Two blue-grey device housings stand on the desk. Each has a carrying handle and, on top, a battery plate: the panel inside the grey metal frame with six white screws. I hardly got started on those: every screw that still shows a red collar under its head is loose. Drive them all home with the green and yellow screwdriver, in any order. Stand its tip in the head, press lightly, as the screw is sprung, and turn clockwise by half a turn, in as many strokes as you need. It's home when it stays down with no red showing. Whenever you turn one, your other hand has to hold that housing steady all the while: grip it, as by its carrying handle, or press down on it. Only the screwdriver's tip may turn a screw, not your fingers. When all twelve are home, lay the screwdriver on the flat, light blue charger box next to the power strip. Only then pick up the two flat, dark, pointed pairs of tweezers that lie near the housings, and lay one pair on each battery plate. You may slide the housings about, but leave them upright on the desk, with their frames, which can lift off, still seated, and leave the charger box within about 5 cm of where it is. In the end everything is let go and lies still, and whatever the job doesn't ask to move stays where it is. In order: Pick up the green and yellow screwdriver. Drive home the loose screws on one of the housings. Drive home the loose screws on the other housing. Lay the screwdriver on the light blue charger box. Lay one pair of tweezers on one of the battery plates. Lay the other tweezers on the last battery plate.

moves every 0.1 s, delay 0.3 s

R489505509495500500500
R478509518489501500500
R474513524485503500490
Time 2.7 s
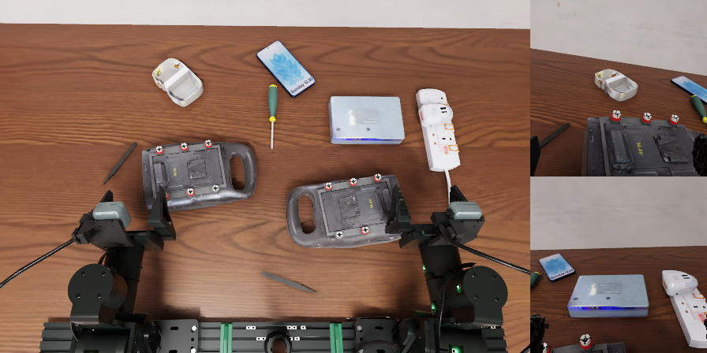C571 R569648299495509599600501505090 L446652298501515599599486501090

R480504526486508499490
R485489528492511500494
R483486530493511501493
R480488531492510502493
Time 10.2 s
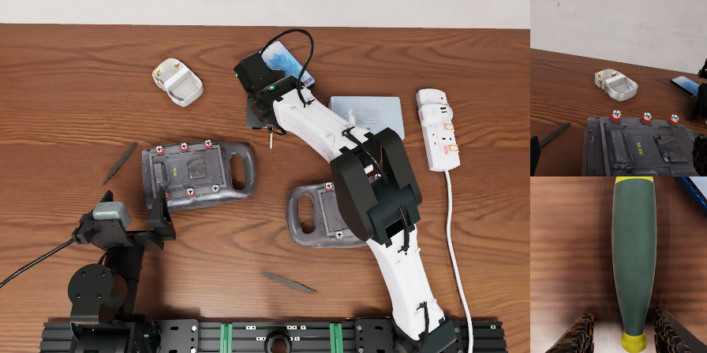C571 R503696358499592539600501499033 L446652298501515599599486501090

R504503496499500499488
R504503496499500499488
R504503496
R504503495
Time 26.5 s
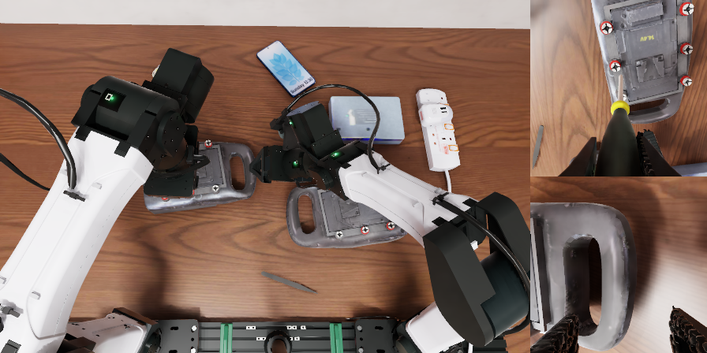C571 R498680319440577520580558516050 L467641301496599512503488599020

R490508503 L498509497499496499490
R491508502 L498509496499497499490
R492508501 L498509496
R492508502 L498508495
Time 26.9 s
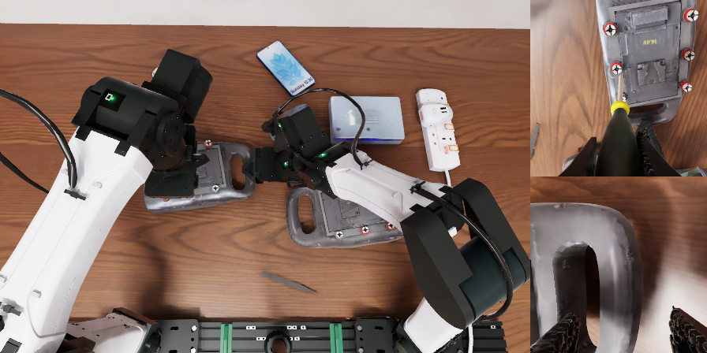C571 R494684320439577519580559515050 L467642301495599511498489599020

R491508502 L498507495
R492507501 L498506495
R494504500 L498505496
R496502500 L498504496
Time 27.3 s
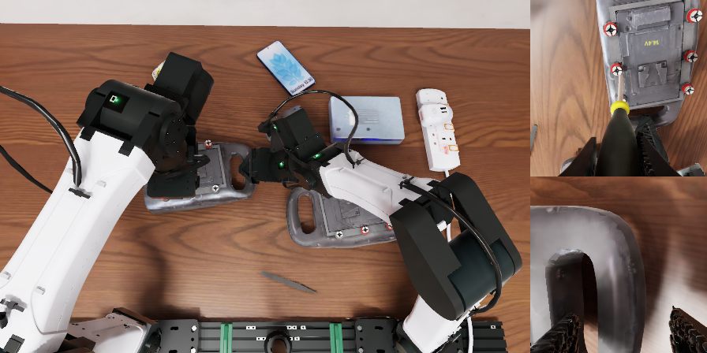C571 R493687320439577519580559515050 L467643302495599511497489599020

R496500501 L498503495
R496501500 L498503495
R496501500 L498503495
R497502499 L498502496
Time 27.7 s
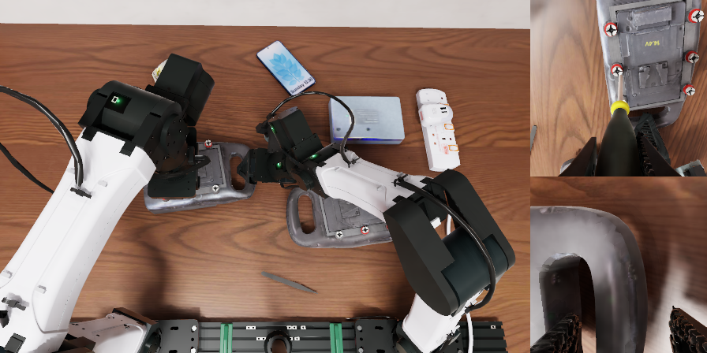C571 R492688321440577519580559515050 L467644302495599511497489599020

L499500498
hold
hold
hold
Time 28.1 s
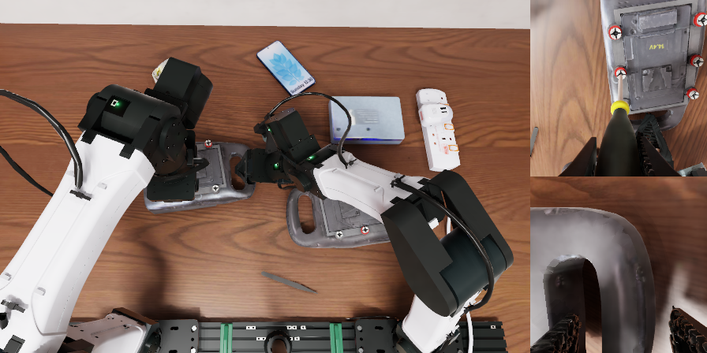C571 R491688321440578520580558514050 L466645301495599510496489599020

R500500499500499500460
R500500499500499500460
R501500500500499500468
R501500500500500500468
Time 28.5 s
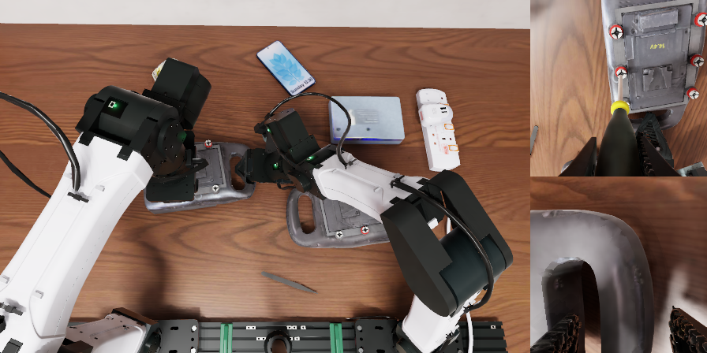C571 R491688321441578521580558514050 L466645301496599510495489599020

R501500500500500500468
hold
hold
hold
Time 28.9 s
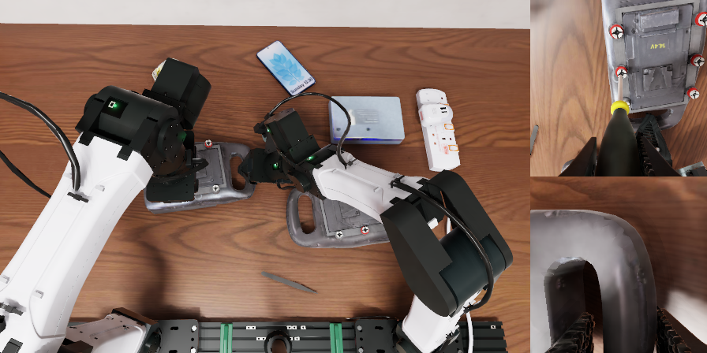C571 R491688321440577521580558514033 L466645301496599510495490599020

hold
L500500501
L500500502
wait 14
L501498501
hold
hold
hold
hold
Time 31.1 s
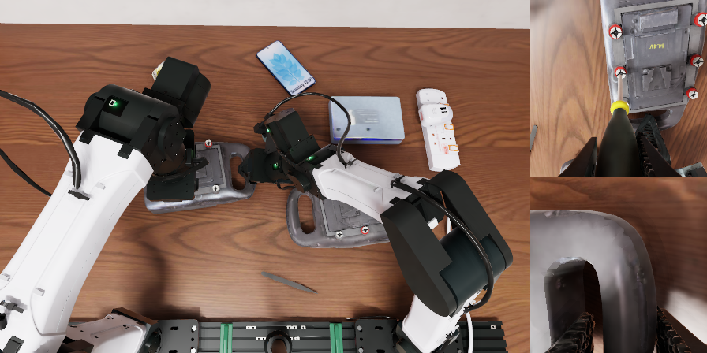C571 R491688321440577521580558514033 L466645301496599510495490599020

L500502500499501500490
L500503500498501501490
L500505500
L501506500497500501490
L500506500497500501490
L500508500496500501490
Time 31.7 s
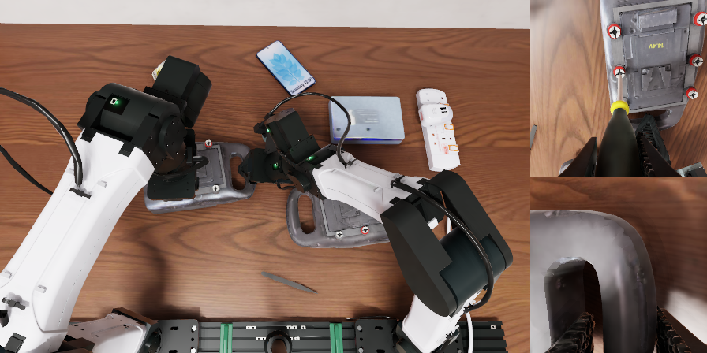C571 R491688321440577521580558514033 L466645301496599510495490599020

L501508500496501501490
L500509500496500502490
L500511498495500502490
L499511497495500502490
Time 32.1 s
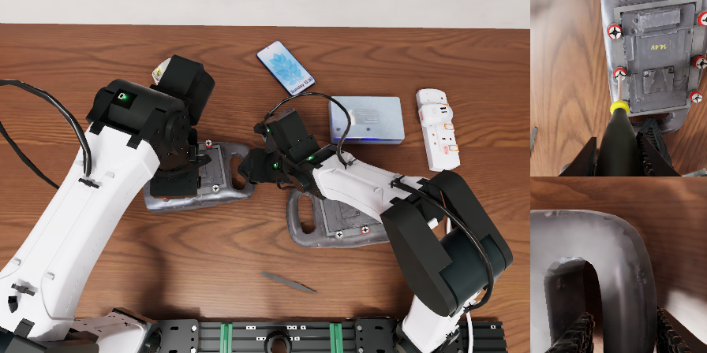C571 R491688321440577521580558514033 L466647302495600507495493600020

L499513495494501502490
L499514494494501502490
L498514494492524504490
L498514494490548505490
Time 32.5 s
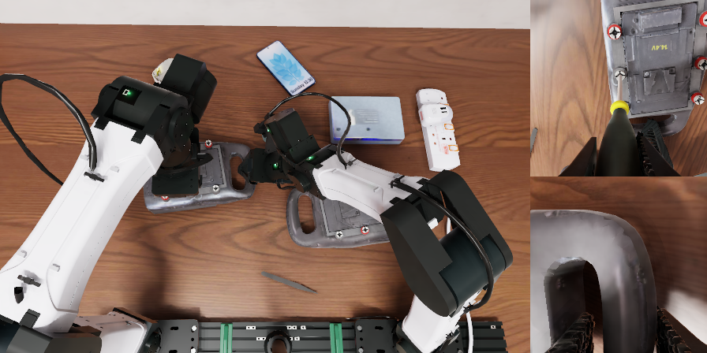C571 R491688321440577521580558514033 L466648302494600506495494600020

L497514494489568506490
L497514494488578506490
L497514494488582507490
L497514494488585507490
L497514495488586507490
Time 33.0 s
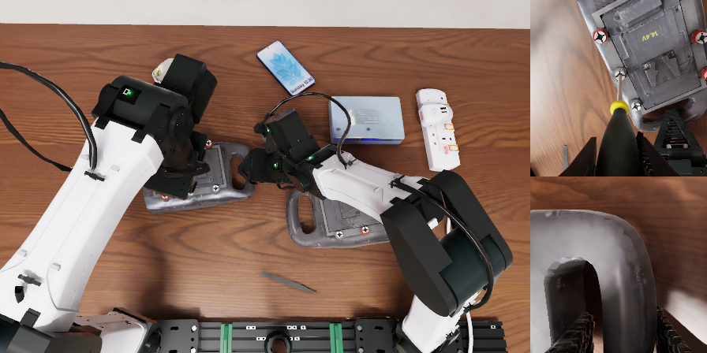C571 R491688321440577521580558514033 L467648302494600505536497593020

L497514495488587507490
L497514495488587507490
L497514495488587507490
L498514496488587507490
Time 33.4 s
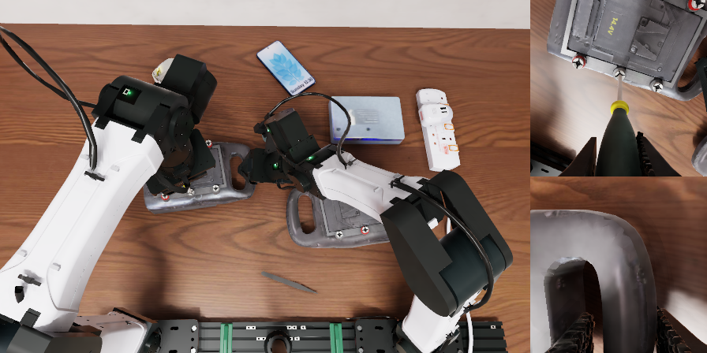C571 R491688321440577521580558514033 L467648302493600505592505540020

L498514496488587506490
L498514496488587506490
L499514496488587506490
L499514496488587506490
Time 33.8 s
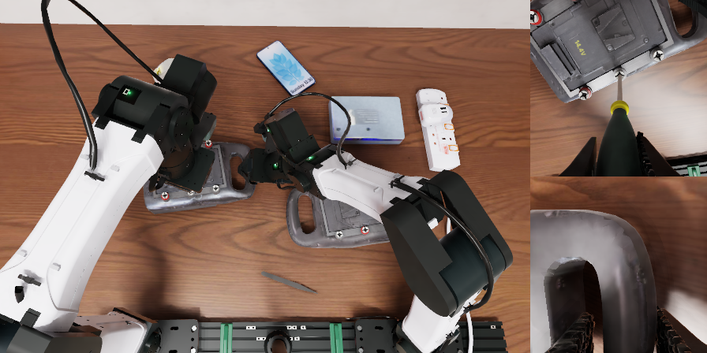C571 R491688321440577521580558514033 L466648301492599506591510459020

L499515496488586506490
L499515496488586506490
L499515495488586506490
L499515495488576506490
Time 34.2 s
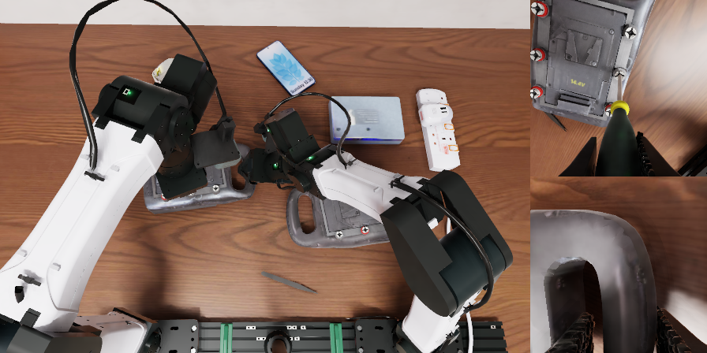C571 R491688321440577521580558514033 L466648301491599507530509405020

L499515494489567505490
L501494500491545504490
L502473505492527503490
L492474501498507501490
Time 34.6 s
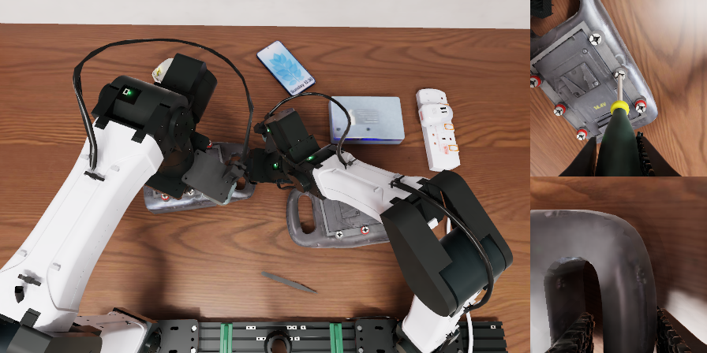C571 R491688321440577521580558514033 L465648301492599508454503411020

L483485496506496498490
L479496488505492498490
L479498484504491499490
L482500485504490499490
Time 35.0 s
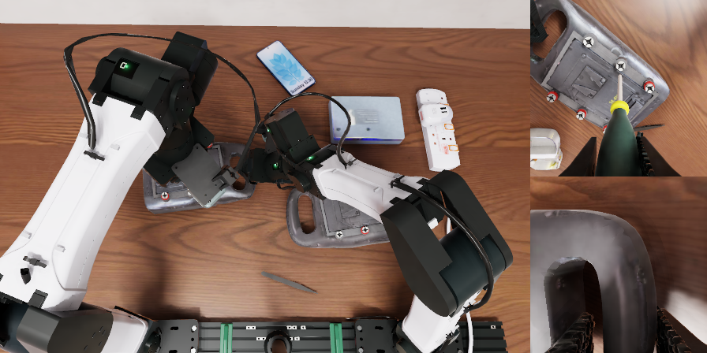C571 R491688321440577521580558514033 L465642304491599504433496426020

L484502486503490499490
L486502487503491500490
L488502489502492500490
L488503490502493500490
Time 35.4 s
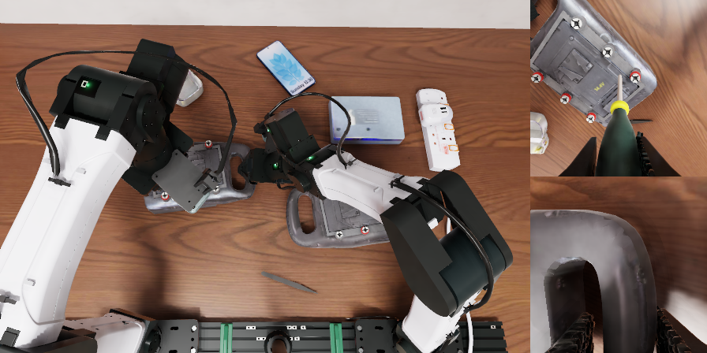C571 R491688321440577521580558514033 L459641301492599509439502421020

L491503491501494500490
L494502492502473497490
L496502493504450495490
L497503493505432492490
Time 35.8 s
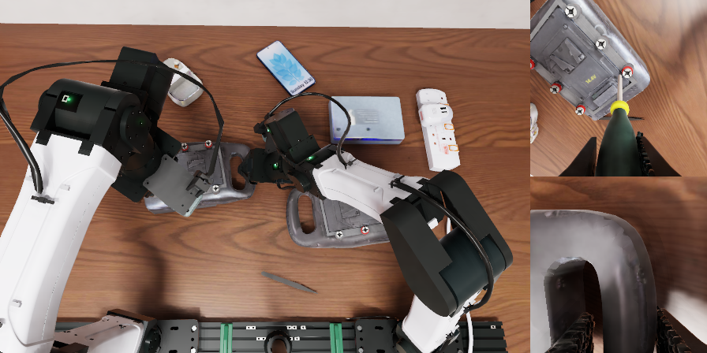C571 R491688321440577521580558514033 L455641299492599511446505416020

L497503493506422491490
L497503493506418491490
L497503493506416490490
L498503493506415490490
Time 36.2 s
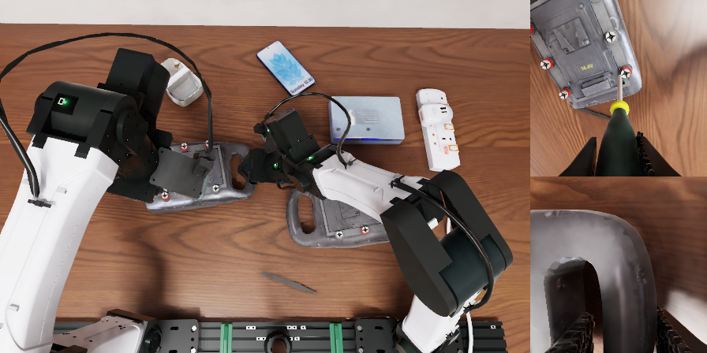C571 R491688321440577521580558514033 L455640299492599512477510403020

L498503493506415490490
L498503493506415490490
L499502493506415490490
L499503493506414490490
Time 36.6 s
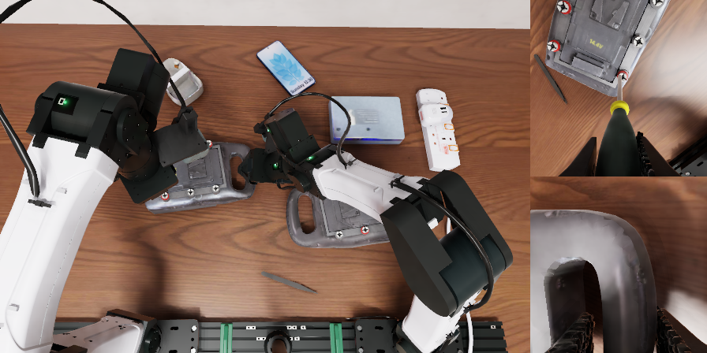C571 R491688321440577521580558514033 L456641299492599511562514423020

L499503494505414490490
L499503494505414489490
L499502494505414489490
L499502494505414489490
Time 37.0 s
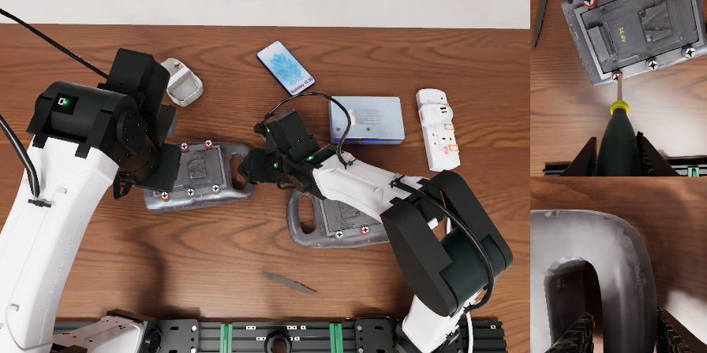C571 R491688321440577521580558514033 L456641299492599511599509494020

L499502495505414489490
L499502495505414489490
L499502495505414489490
L500505495504432492490
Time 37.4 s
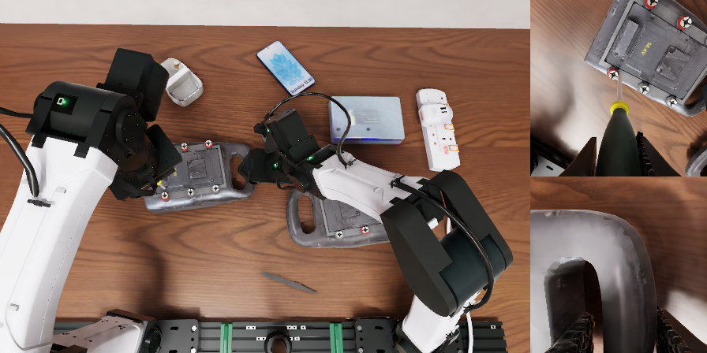C571 R491688321440577521580558514033 L456640300492599511572498569020

L500508495503449494490
L499510495501466496490
L499509494500479498490
L499506494499488499490
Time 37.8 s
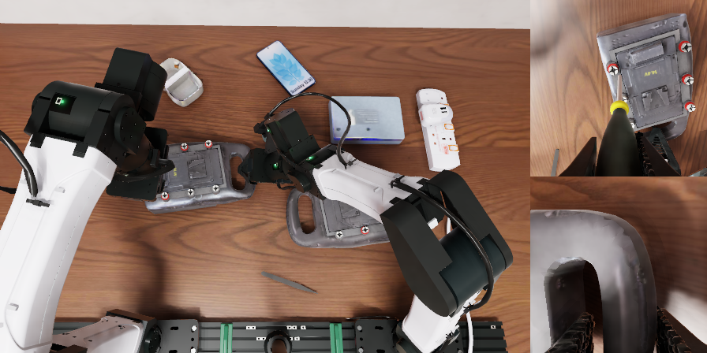C571 R491688321440577521580558514033 L455641300493599511505490599020

L499505494499493499490
L499505494499496500490
L499505494
L499505493
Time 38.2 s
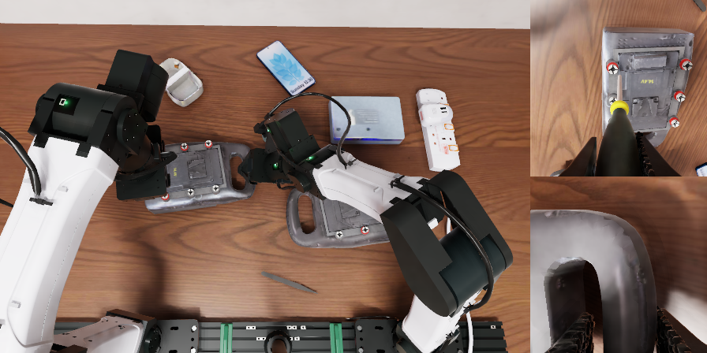C571 R491688321440577521580558514033 L455642301493599511484488598020

L499503495
L499500497
L500499498
hold
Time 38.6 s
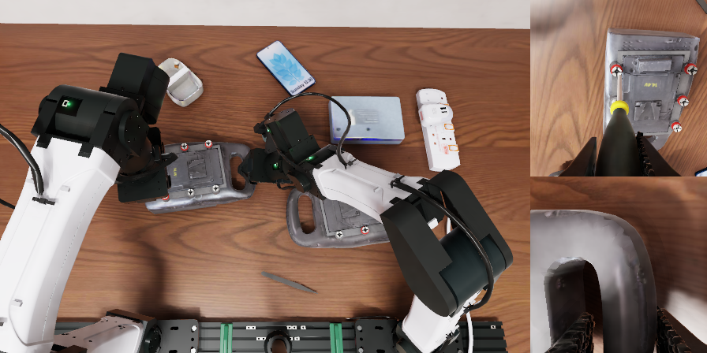C571 R491688321440577521580558514033 L455643300493599509481490598020

hold
hold
hold
L500502501499501500490
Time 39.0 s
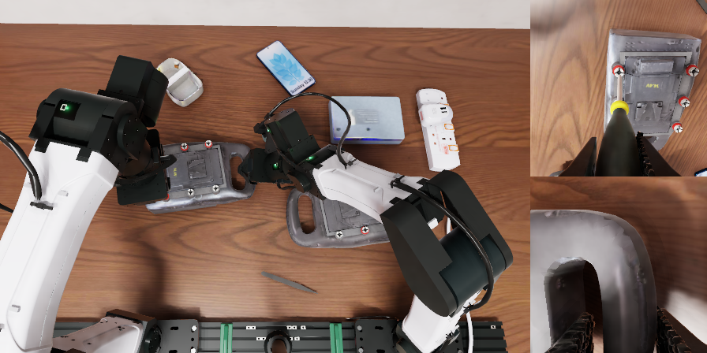C571 R491688321440577521580558514033 L455643299493599510480489597020

L500505501498500500490
L501506502497501501490
L500508502496501501490
L501510503495501501490
L501511503495501501490
L501512503494501501490
L501513503494501501490
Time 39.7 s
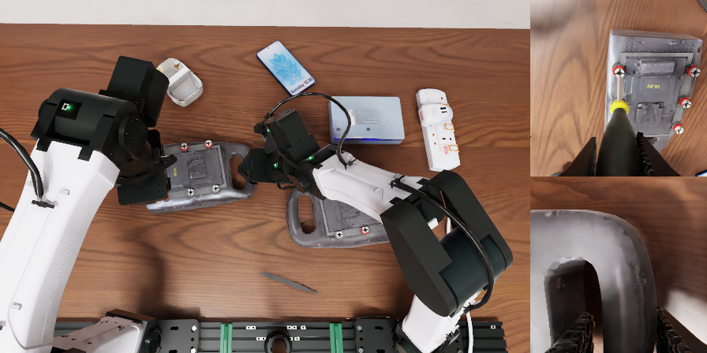C571 R491688321440577521580558514033 L455644299493599509481490598020

L501514502494501502490
L500513500493500502490
L500514498493500501490
L500514497493500501490
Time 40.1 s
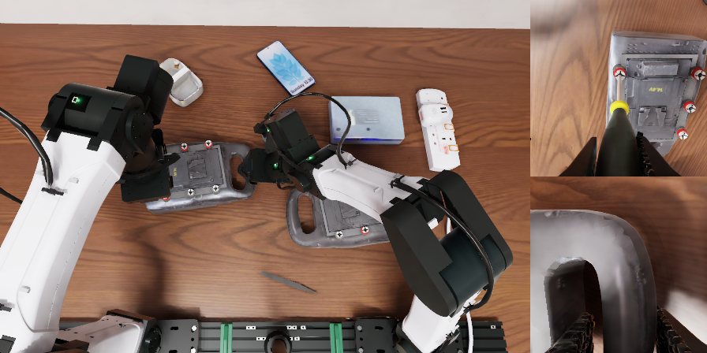C571 R491688321440577521580558514033 L455646300492600506481492598020

L500513496491524502490
L500513496489548503490
L499513496487568504490
L498513496486578504490
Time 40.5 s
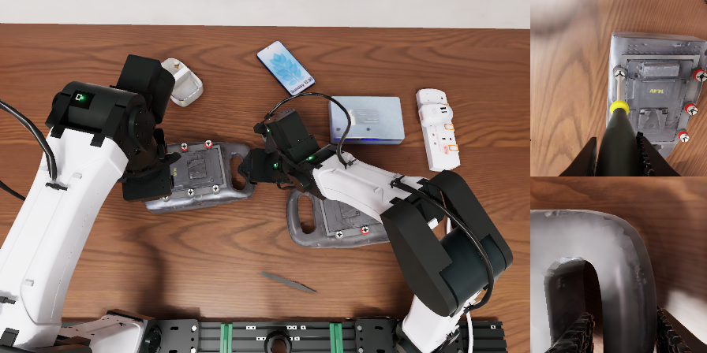C571 R491688321440577521580558514033 L455646300492600505481494598020

L498513496485583504490
L498513496485586505490
L499513497485587504490
L498513497485587504490
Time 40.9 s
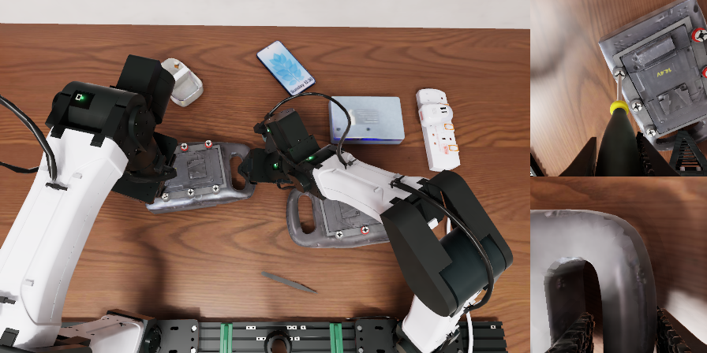C571 R491688321440577521580558514033 L455646300491600504539499592020

L499513497485587504490
L499513498485588504490
L499513498485588504490
L500513498485588504490
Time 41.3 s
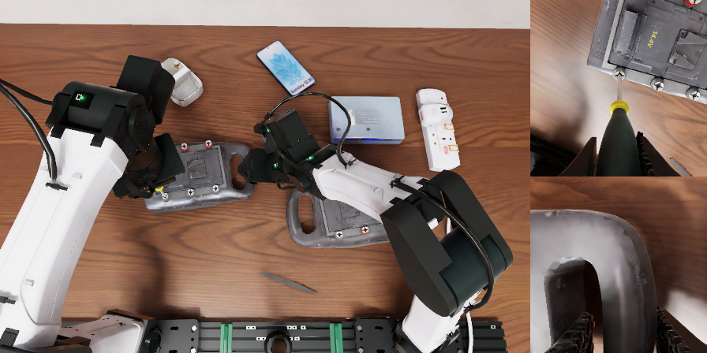C571 R491688321440577521580558514033 L455647299490599504593508535020

L500513498485587504490
L500513498485587504490
L500513498485587504490
L500513498485588504490
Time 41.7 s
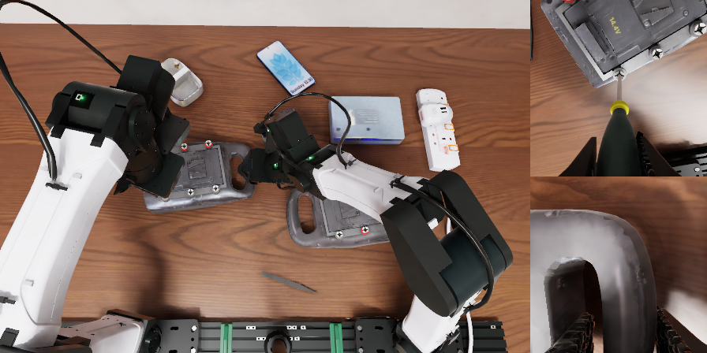C571 R491688321440577521580558514033 L455647299489599504588512454020

L501513498485588503490
L501513498485587503490
L501513497486577503490
L501513497487567503490
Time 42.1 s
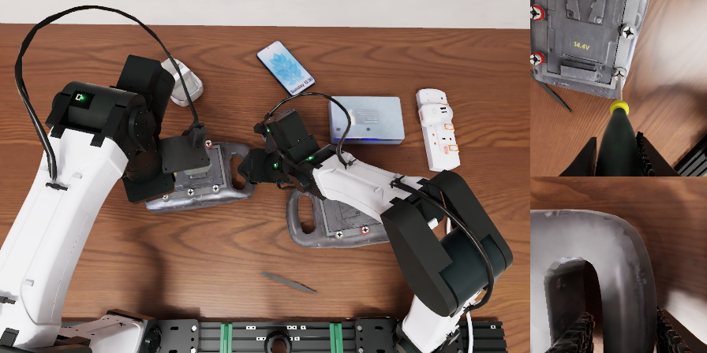C571 R491688321440577521580558514033 L454646299489599505525508404020

L501493501490546502490
L502472504493528501490
L500474518498512500490
L498485533504501498490
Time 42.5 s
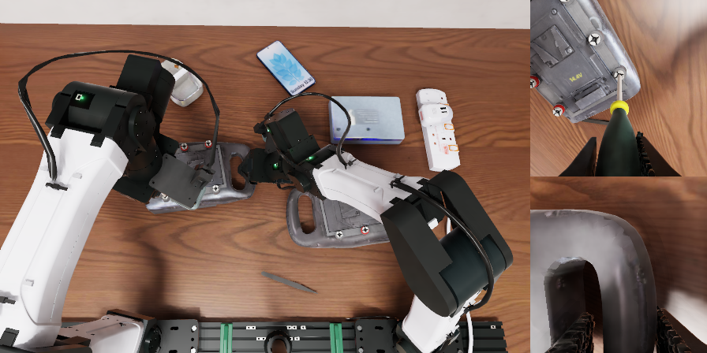C571 R491688321440577521580558514033 L454646299489599506456501410020

L493499539504495498490
L492504540503492498490
L494502537504492498490
L495501532503492498490
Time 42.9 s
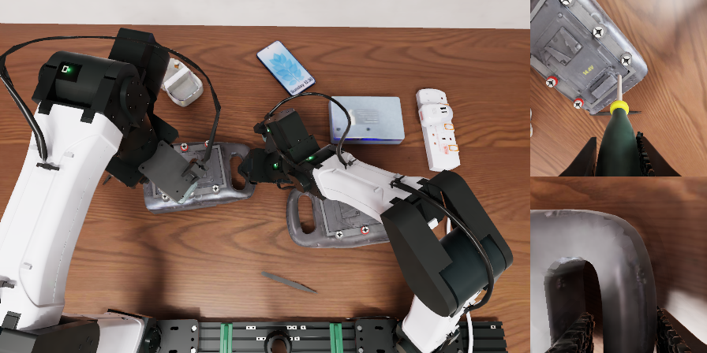C571 R491688321440577521580558514033 L453640304489599505445498416020

L496500527503493498490
L497500524503493498490
L498500521503494498490
L498500519503495498490
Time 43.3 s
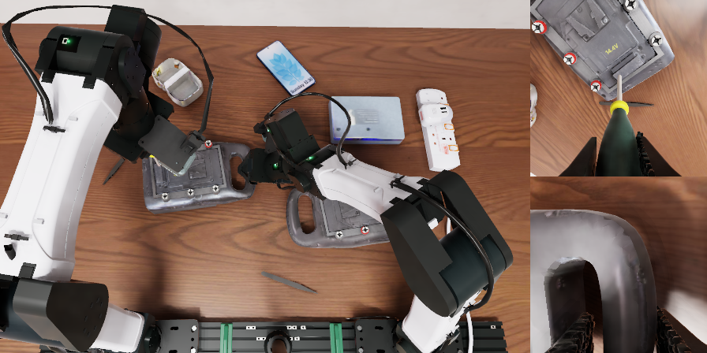C571 R491688321440577521580558514033 L451641314489599508451501413020

L498500517502496498490
L498500514501497498490
L499500511503474496490
L500500509505451493490
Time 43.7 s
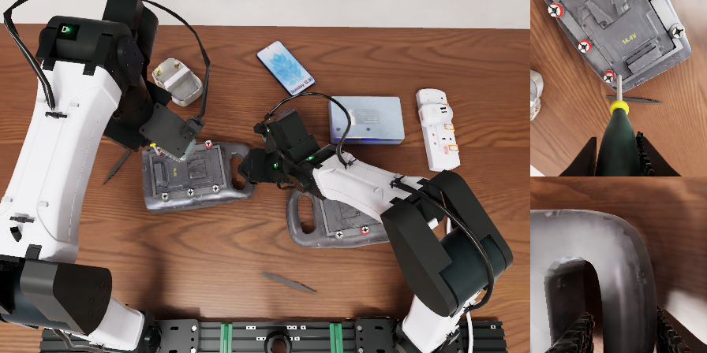C571 R491688321440577521580558514033 L450641318489599510456504410020

L500500508507432491490
L500500507508423490490
L500500507508419490490
L500500507509416489490
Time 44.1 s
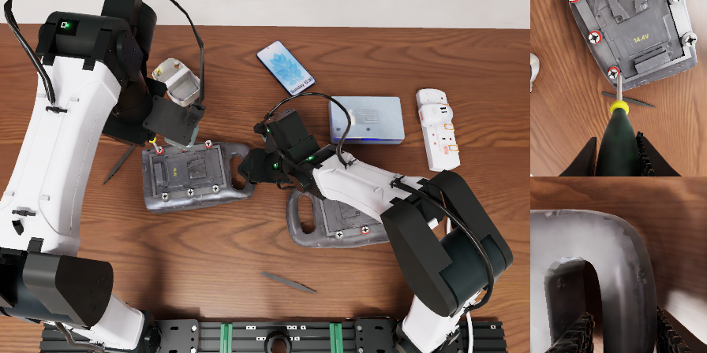C571 R491688321440577521580558514033 L450641320489599510480508402020

L500500507509415489490
L501501506508415489490
L501501506508415489490
L501500506508415489490
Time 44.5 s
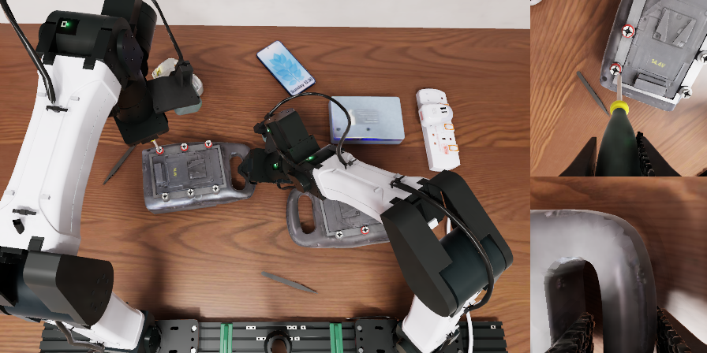C571 R491688321440577521580558514033 L450641320489599510555514417020

L501500506509415489490
L501500506509415489490
L501500506508414489490
L501500506508414489490
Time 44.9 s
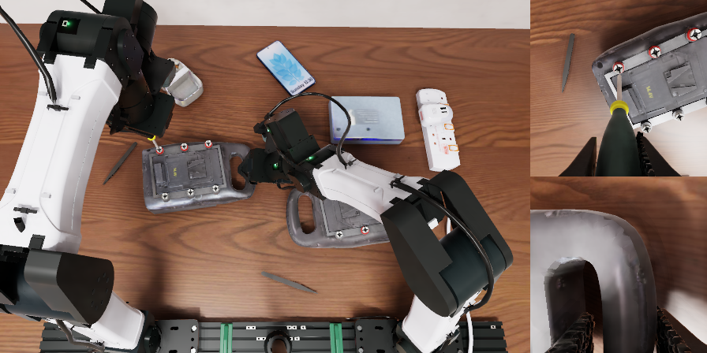C571 R491688321440577521580558514033 L451642321489599509598512485020

L501500506508414489490
L500500505508415489490
L500500505508415489490
L500500505508414489490
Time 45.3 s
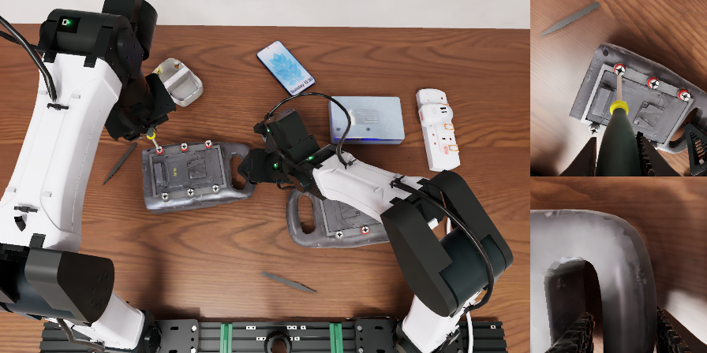C571 R491688321440577521580558514033 L451641322490599509578502563020

L499503505506432491490
L499506505505449493490
L499508505503466495490
L499508502500479497490
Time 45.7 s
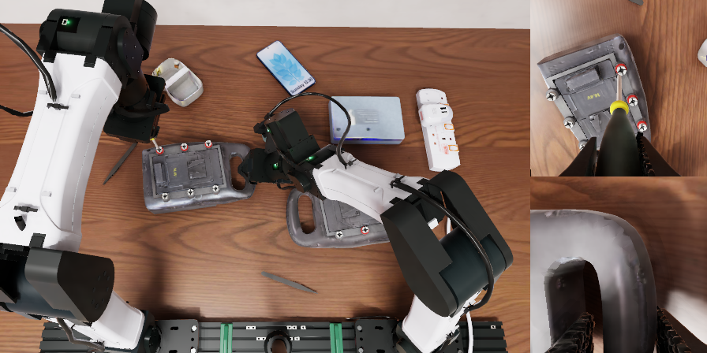C571 R491688321440577521580558514033 L451641322491599509518492598020

L499505501499488498490
L499504501499493499490
L499504501499496499490
L498504501
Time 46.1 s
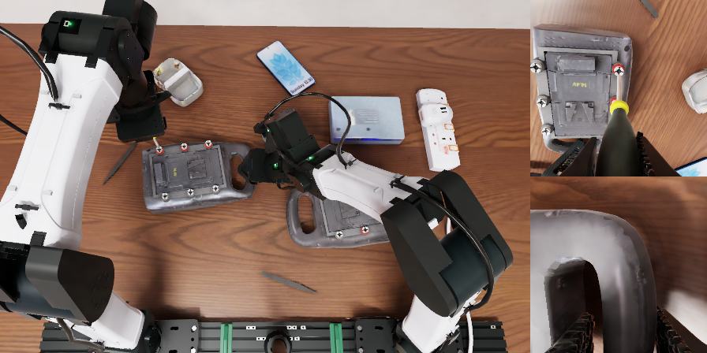C571 R491688321440577521580558514033 L450642323491599510476488596020

L498504501
L499504501
L500504501
L500504501
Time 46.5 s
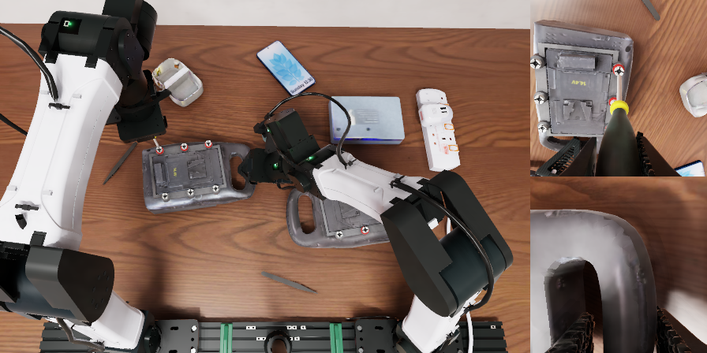C571 R491688321440577521580558514033 L450642323491599511471487595020

L500503501
L500502501
hold
hold
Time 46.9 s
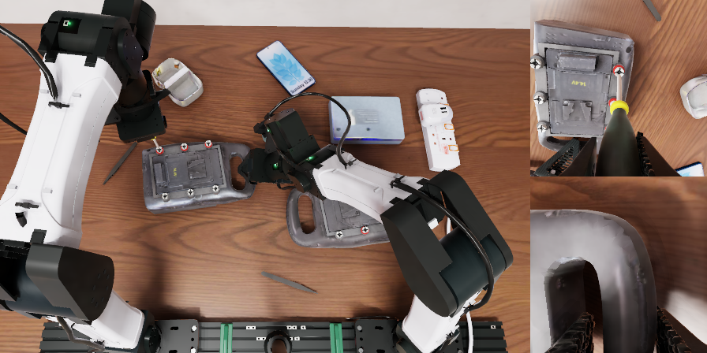C571 R491688321440577521580558514033 L450643324492599510470488595020

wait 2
L500501501
L500502501499500500490
L500504501
L500505501498500500490
L500505501498500500490
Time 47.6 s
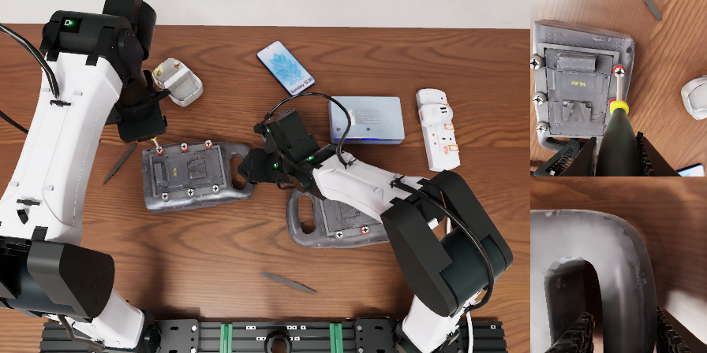C571 R491688321440577521580558514033 L450643324492599509470489595020

L500506501498500500490
L500507501497501501490
L501509501496501501490
L501512500495501501490
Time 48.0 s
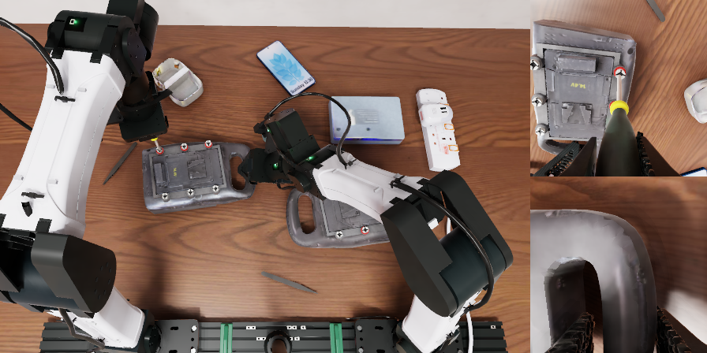C571 R491688321440577521580558514033 L450645324492599507469490595020

L501514499495501501490
L501516498494501501490
L501518496493501501490
L501518496491524502490
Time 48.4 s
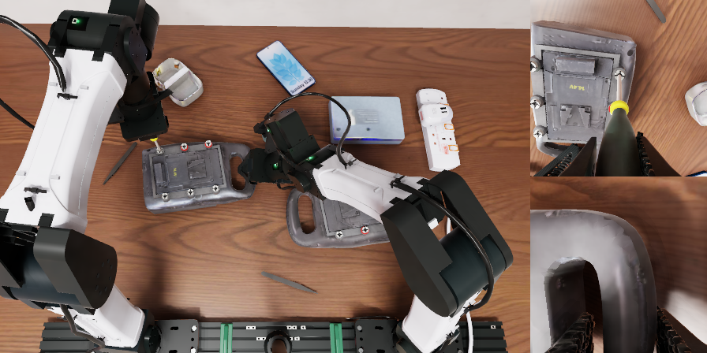C571 R491688321440577521580558514033 L450646325491599506469491595020

L501518496488548503490
L500518495486568505490
L500518495486578505490
L500518496485583505490
L500518496485586506490
L499518496485587506490
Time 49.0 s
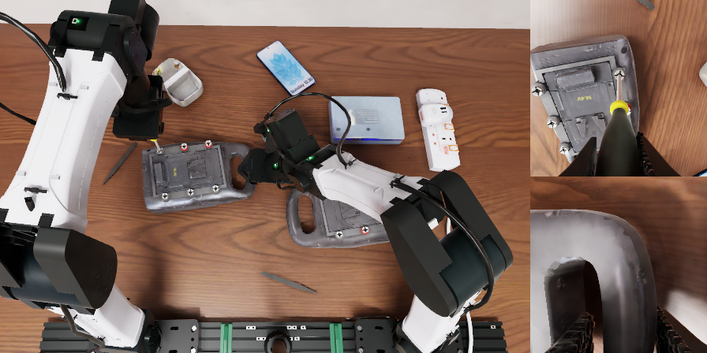C571 R491688321440577521580558514033 L450646324491599506509495599020

L499518496485588506490
L499518497485588506490
L499518497485588506490
L500517498485588506490
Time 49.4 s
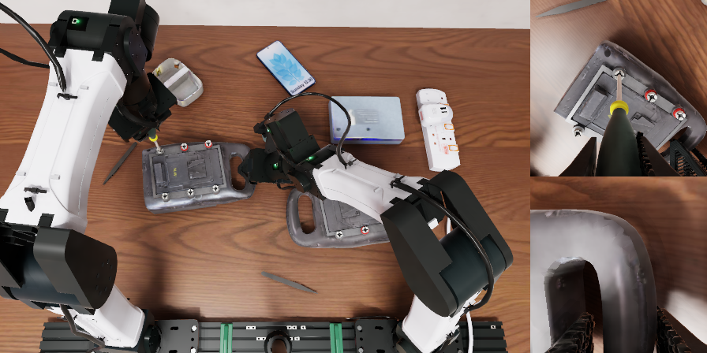C571 R491688321440577521580558514033 L451646324491599505578504563020

L500518498485587506490
L500518498485587506490
L500518498485587505490
L501518498485588505490
